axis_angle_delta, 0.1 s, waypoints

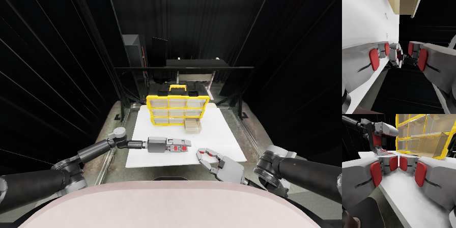R 318 -185 22, 62 78 -6, 79 -62 0, 9. L 336 -119 61, 2 -99 -14, 0 -14 99, 62. Base. Camera 78 -1 681, 66 -1 -75, -1 -100 0

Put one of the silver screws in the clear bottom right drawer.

right position: -0.1 0.2 0.0; rotation: 0.04 0.03 1.00 1.8; gripper: 0.8
left position: 0.0 0.0 0.1; rotation: 0.59 0.14 0.79 0.7; gripper: 6.2
base: 0.0 0.0 0.0
